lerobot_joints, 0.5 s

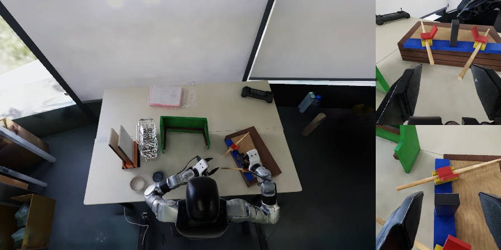R joints 3 -53 -40 -35 57 71 22, 277 -240 156, 81 29 -50, 35 -94 1, 58. L joints -34 33 -46 -34 -48 33 8, 241 -86 140, 45 -87 -19, -89 -46 1, 54. Camera -99 42 1175, 49 0 -87, -3 -100 -2
{"right_j1.pos": 3.0, "right_j2.pos": -52.5, "right_j3.pos": -39.9, "right_j4.pos": -35.3, "right_j5.pos": 56.9, "right_j6.pos": 70.6, "right_j7.pos": 21.8, "right_grip.pos": 70, "left_j1.pos": -33.7, "left_j2.pos": 33.4, "left_j3.pos": -46.4, "left_j4.pos": -34.4, "left_j5.pos": -47.6, "left_j6.pos": 33.0, "left_j7.pos": 8.0, "left_grip.pos": 66}

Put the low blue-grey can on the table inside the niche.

{"right_j1.pos": 2.7, "right_j2.pos": -52.1, "right_j3.pos": -39.5, "right_j4.pos": -36.0, "right_j5.pos": 57.3, "right_j6.pos": 71.0, "right_j7.pos": 21.2, "right_grip.pos": 71, "left_j1.pos": -19.1, "left_j2.pos": 49.3, "left_j3.pos": -37.1, "left_j4.pos": -45.9, "left_j5.pos": -54.1, "left_j6.pos": 33.7, "left_j7.pos": 12.9, "left_grip.pos": 81}
